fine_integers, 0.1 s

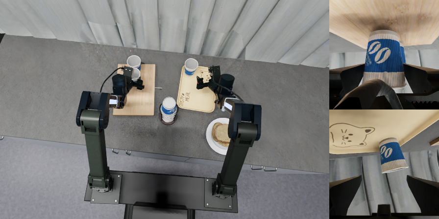R 569 -193 112, 77 39 -50, -33 92 21, 83. L 554 198 93, 83 -19 -52, 22 98 0, 70. Camera 56 6 1002, 33 1 -94, 6 -100 1
56858,-19272,11245,-2334,21078,4286,8273,55397,19792,9266,2347,21036,-1362,7033

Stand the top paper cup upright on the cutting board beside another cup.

53681,-18101,16069,534,20498,7551,8368,55664,19920,8569,2311,21033,-1379,6902
